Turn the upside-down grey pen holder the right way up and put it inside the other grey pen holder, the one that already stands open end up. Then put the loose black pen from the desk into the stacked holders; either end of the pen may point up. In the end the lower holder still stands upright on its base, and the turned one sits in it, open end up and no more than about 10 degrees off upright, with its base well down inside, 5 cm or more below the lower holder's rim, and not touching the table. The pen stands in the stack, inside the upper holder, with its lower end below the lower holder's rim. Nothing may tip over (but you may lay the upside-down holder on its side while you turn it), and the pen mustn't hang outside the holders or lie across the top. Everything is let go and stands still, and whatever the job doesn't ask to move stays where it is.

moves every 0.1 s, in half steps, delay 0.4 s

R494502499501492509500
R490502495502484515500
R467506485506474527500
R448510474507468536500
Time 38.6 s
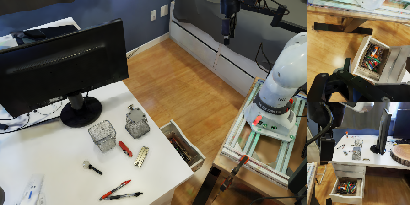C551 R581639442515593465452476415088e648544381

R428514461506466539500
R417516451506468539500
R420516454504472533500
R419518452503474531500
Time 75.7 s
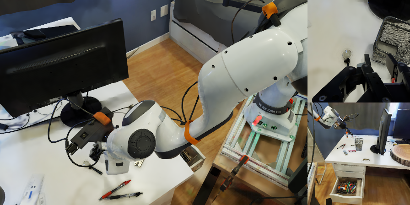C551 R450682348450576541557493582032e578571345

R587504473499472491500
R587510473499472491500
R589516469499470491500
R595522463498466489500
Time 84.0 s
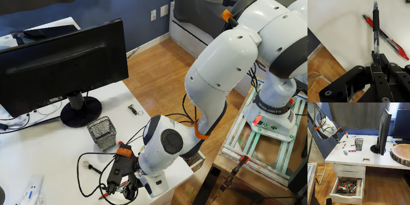C551 R474708313457590489520521596010e567572359

R500422552480536480490
R499422555480536480490
R496426557480536480490
R496428557480536480490
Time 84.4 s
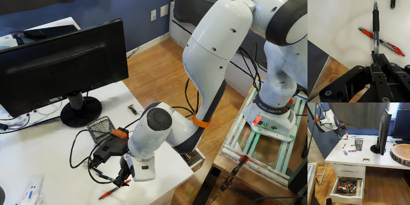C551 R470695317462591485543532584010e566565373

R493432559480536480490
R489434557480536480490
R483436556478536481490
R478438554478536481490
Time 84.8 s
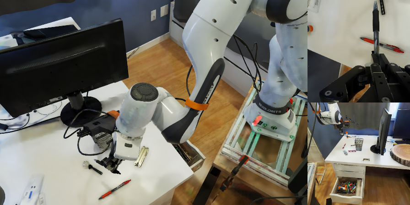C551 R466685323466592480562537569010e568560383

R478442554478536481490
R475446554478536481490
R477450553478538481490
R476454551477538479490
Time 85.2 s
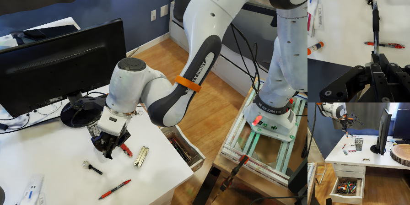C551 R461673333470592474580539545010e571557391

R476460548477540479490
R477462546474542478490
R476470544474542478490
R478476543474542478490
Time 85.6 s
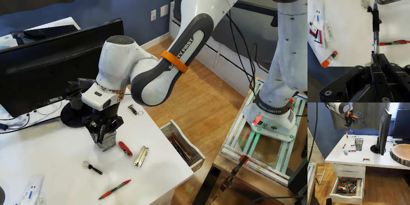C551 R455665341472591469590537525010e572555395

R477484538474542478490
R476494537474542478490
R476504532474542478490
R478512528475538480490
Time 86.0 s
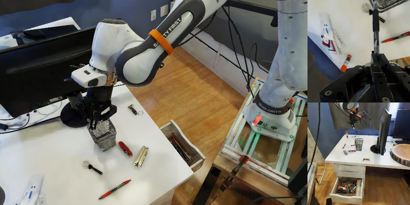C551 R449658351472588462596529497010e573555399

R486516519482528483490e484516520
R489518516486524485490e485516517
R492518510486522485490
R494516506487520487490
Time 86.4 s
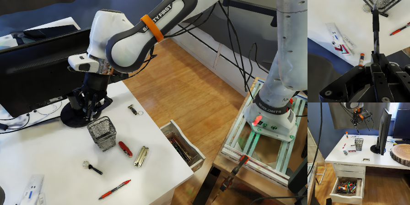C551 R445655357470585456594519472010e572556402

R495516503486518490490
R497518502486518490490
R496516500490516492490
R496518500491514494490
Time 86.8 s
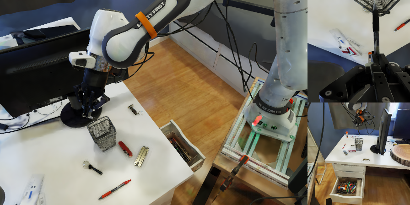C551 R442657361469583454590510458010e570558404

R496518500493514493490
R496516498494510494490
R498512497498508497490
R498510497
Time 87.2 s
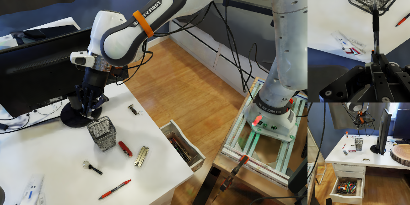C551 R442658362469582451587503450010e569559405

R500508496
R500508496
R501508497
R501508497
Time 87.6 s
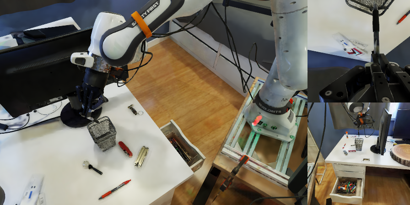C551 R441660362468581450584500446010e568560406

R501508497
R502508496
R502508496
R502508496
R502508496
R502508496
R504532500
R508556505
R511580510
R514596515
R511584514
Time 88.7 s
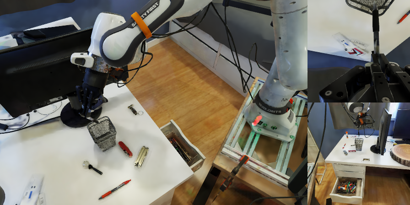C551 R441660362468581451583500445010e568560406

R511580514501494502490
R511570517500494504490
R511562517500494504490
R510548515500494504490
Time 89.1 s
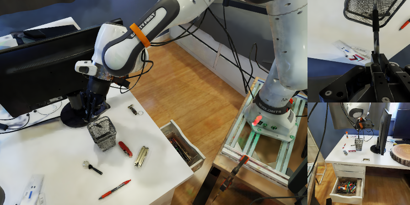C551 R442671363468581451582499443010e565564407

R509540511500494504490
R508532509500494504490
R509526506502494503490
R509522506502494503490
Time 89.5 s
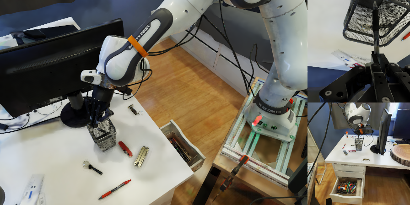C551 R443682365468581451582498443010e561568410

R509520506502494503490
R507518507502494503490
R507520507500494504490
R507520507499494503490
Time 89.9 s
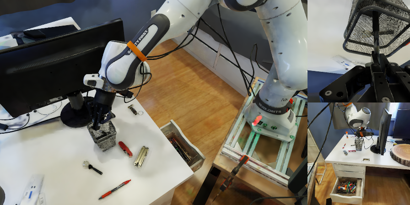C551 R443687366468581451582498443010e559571411

R507514507499494503490
R506508506502494503490
R504500502500494504490
R504498502500494504490
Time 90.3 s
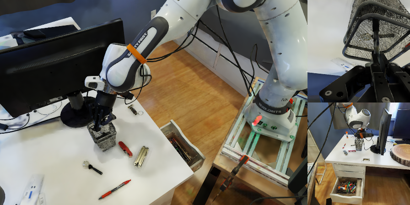C551 R444690366468581451582499443010e558572411

R504498502502494503490
R505498504502494503490
R505498504502494503490
R505498504502494503490
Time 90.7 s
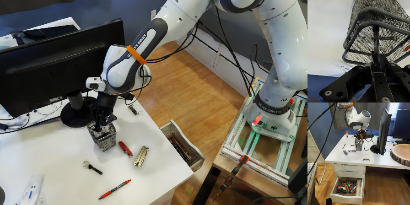C551 R444692366468581451582498443010e558573412

R505498504502494503490
R505498504502494503490
R505498504
R505498504
R504498502
R506498501
R504498500
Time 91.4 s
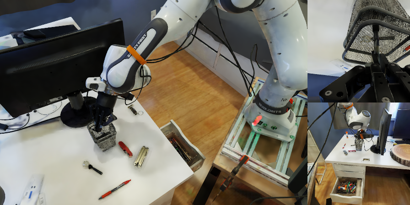C551 R444692366468581451583499444010e558573412

R505498497499500498522
R503498498499500498522
R503498498499500498522
R504498500499500498514
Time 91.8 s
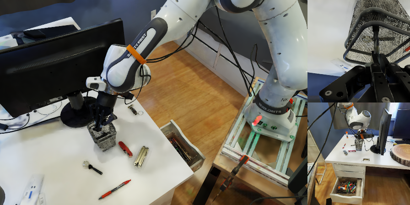C551 R444692367468581451584500445010e558573412

R510474505499500498505
R518452513
R528422522
R542398528
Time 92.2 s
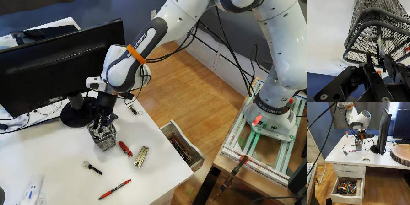C551 R444692367468581451584500445029e558573413

R554384532
R561380532
R559404526
R552428519
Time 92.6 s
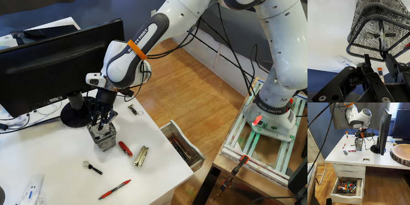C551 R444686369466580451583501445032e561570413

R541460509
R530482502
R522496498
R517498496
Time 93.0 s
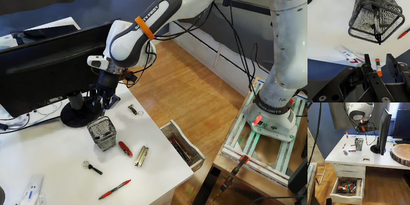C551 R448670373466580450583501445032e570560413

R513498499
R511494498
R509494499
R509492499
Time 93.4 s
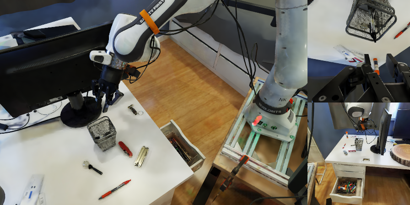C551 R451667374467581451584501445032e574557411

R509492499
R509492499
R509492499
R509492499
R509492499
R507494500
R504496500
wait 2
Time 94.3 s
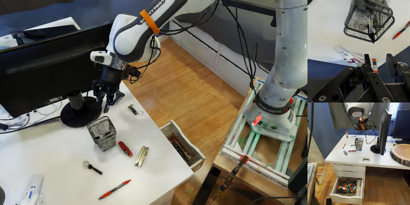C551 R452667374468581451584500446032e574557411

hold
hold
hold
hold
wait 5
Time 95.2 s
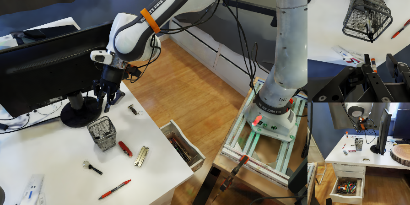C551 R453667374468581450584500446032e574556411

hold
hold
hold
hold
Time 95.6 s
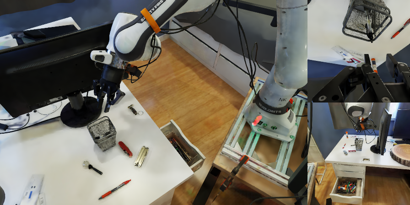C551 R453666374468581450584499445032e575556411

done
